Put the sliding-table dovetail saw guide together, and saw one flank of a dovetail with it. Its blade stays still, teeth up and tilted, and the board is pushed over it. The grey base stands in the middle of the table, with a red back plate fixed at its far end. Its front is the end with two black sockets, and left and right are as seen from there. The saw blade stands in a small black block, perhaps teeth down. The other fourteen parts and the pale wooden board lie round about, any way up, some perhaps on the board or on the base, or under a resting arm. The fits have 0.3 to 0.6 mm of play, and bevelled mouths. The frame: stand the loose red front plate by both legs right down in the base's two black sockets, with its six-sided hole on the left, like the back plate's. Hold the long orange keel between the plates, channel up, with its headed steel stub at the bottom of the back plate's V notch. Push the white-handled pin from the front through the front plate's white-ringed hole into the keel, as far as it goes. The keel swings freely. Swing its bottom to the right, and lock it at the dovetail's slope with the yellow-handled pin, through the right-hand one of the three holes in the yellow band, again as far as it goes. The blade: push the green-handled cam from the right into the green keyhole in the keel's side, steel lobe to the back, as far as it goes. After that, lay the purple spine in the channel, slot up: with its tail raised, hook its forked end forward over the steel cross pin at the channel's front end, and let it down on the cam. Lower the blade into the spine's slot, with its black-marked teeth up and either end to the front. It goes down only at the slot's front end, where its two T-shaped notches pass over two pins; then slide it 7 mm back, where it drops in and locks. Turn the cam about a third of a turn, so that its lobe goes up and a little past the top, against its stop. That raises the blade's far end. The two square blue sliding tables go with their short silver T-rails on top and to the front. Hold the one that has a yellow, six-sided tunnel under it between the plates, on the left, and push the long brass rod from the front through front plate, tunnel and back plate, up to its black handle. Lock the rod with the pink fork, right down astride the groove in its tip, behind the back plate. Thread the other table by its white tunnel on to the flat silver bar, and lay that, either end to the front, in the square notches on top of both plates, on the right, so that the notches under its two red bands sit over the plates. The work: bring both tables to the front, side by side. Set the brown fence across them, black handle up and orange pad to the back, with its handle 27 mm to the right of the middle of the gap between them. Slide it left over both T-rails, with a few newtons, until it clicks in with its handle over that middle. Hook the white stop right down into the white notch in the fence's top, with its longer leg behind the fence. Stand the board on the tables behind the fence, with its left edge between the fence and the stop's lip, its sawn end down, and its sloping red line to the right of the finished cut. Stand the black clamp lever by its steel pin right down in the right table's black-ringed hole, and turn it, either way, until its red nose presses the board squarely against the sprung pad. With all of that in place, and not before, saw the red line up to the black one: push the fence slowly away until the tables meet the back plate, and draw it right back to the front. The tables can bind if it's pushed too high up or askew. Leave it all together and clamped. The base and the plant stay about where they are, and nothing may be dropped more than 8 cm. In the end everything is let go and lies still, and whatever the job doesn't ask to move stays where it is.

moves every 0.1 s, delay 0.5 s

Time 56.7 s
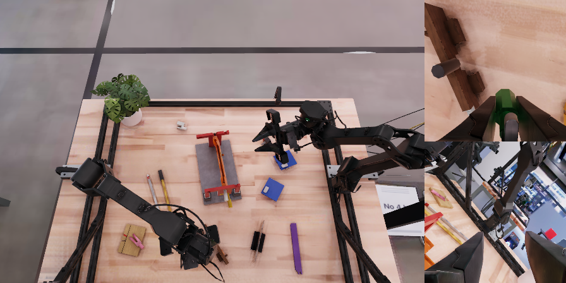C564 R535698342408500462474425561030 L491737273523597495406521474015

L537482537478468476490
L532480539476469476490
L525477543475471476490
L521475545475472475490
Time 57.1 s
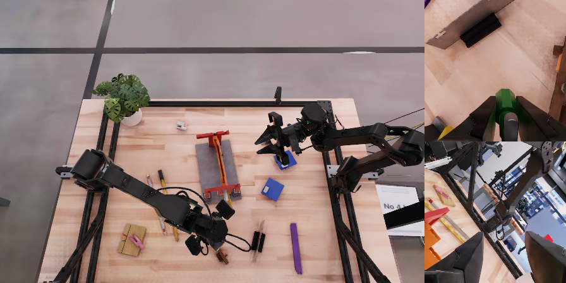C564 R537701341408500460475423559030 L512732282555583495440536428015

L513473547474474474490
L508471548473475472490
L500471549473478471490
L494469549472480470490
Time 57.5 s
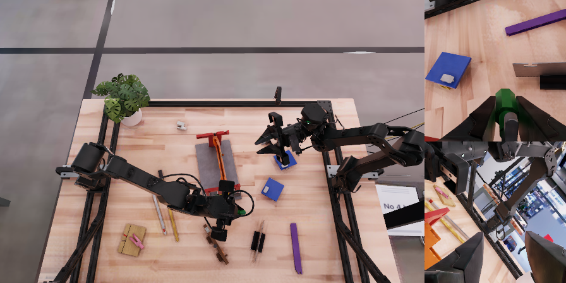C564 R537701341408500460475423559030 L527725297580559504489521403015

L488472546475483473490
L486475540478486475490
L488483527485491482490
L491490517491495489490
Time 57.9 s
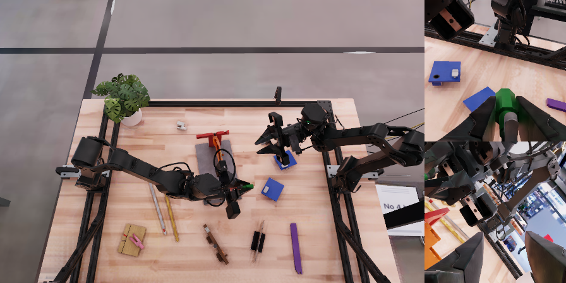C564 R537701341408500460475423559030 L532714316593530520527482405015

L496496507496498495490
L499499501
hold
hold
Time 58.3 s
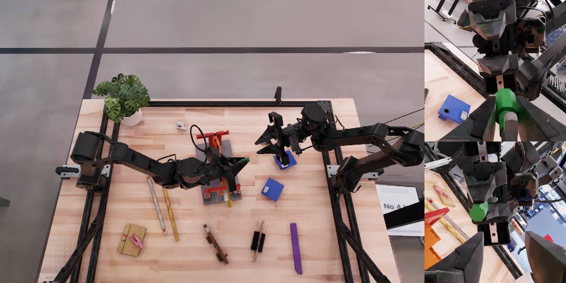C564 R537701341408500460475423558030 L528703334593504537532442425015

hold
hold
hold
hold
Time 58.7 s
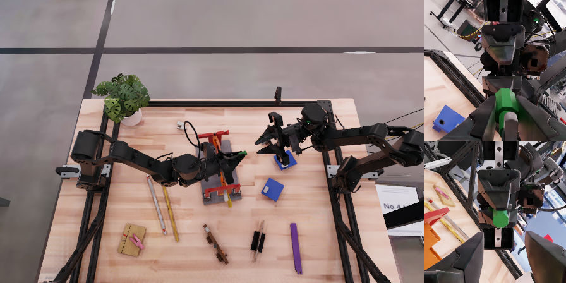C564 R537701341408500460475423558030 L527701336592499539530435430015

R493500497
R487500494499501500500
R482500492
R481500491
R483500492
R485500494
R490500496
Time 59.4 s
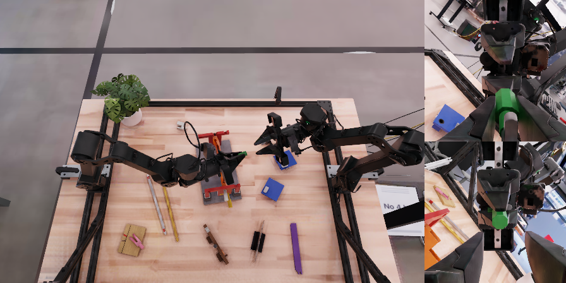C564 R535701340408500460475423559030 L527701336592500539530435430015

R493500498
R497500499
hold
R500500500500501501471
